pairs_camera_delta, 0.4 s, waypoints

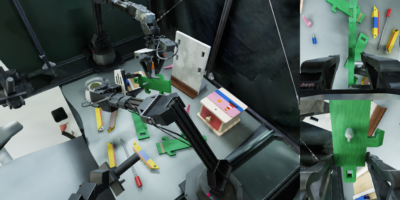R -42 -81 884, 73 -31 61, 11 93 34, 51. L 14 -105 822, 10 93 34, -71 31 -63, 37. Camera 794, -1 -65 -76

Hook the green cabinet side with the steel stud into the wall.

R: position x=+0 y=+1 z=+1 rotation rx=+0.1 ry=+0.0 rz=+0.2 grip=-41 | L: position x=+0 y=+6 z=+0 rotation rx=-0.2 ry=+0.7 rz=-0.2 grip=-1
